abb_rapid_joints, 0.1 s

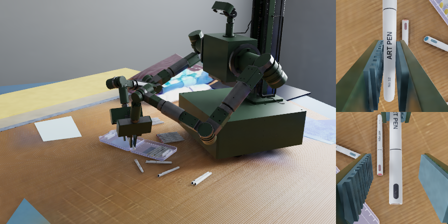R joints 156 -102 -120 -46 45 95 -54, 556 58 138, 0 42 -91, 100 0 0, 43. L joints -137 -81 143 -85 -55 90 34, 556 120 131, 0 -36 -93, -100 0 0, 11. Camera 943 1680 876, -32 -88 -34, -94 34 0
T_ROB_R: MoveAbsJ [156.3,-102.4,-120.0,-45.5,44.5,94.6,-53.7], vmax, fine, tool0;
T_ROB_R: g_MoveTo 42.9;
T_ROB_L: MoveAbsJ [-136.9,-81.3,143.1,-84.7,-54.9,89.5,34.5], vmax, fine, tool0;
T_ROB_L: g_MoveTo 11.0;

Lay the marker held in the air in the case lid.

T_ROB_R: g_MoveTo 42.0;
T_ROB_L: MoveAbsJ [-137.6,-81.3,142.8,-85.3,-55.4,90.2,34.0], vmax, fine, tool0;
T_ROB_L: g_MoveTo 0.0;
